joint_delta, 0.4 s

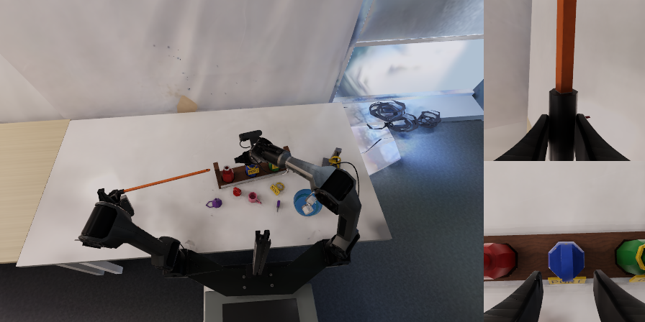R joints 46 108 -85 -16 52 42, 354 -19 158, 41 8 -91, 19 -98 0, 41. L joints 75 103 -34 86 -60 56, 250 536 119, 90 8 -43, -43 -10 -90, 20. Camera -183 39 1031, 52 -1 -86, -6 -100 -3

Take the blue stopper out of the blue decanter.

R493544501489459504499 L500500500500500500480
